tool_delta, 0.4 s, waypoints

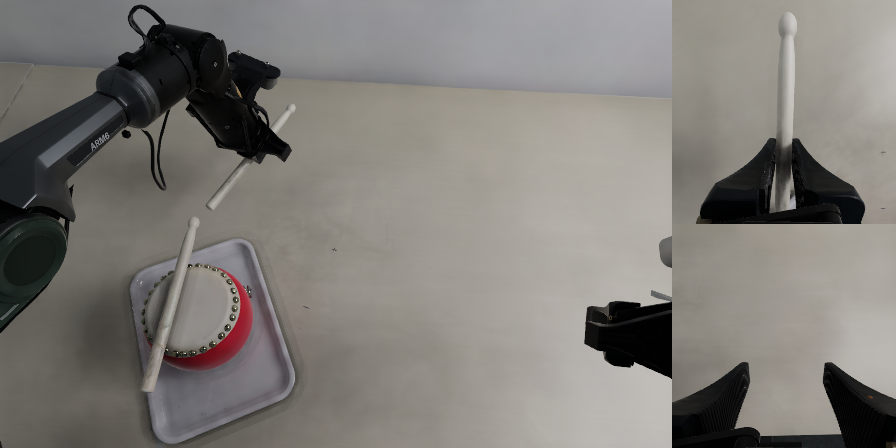R 298 404 108, 4 88 48, 100 0 -9, 68. L -129 513 407, 12 97 20, 86 0 -51, 13. Camera 619, 0 88 48, 100 0 0

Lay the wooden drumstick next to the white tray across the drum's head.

R500500500500500500499 L489516433505509472487
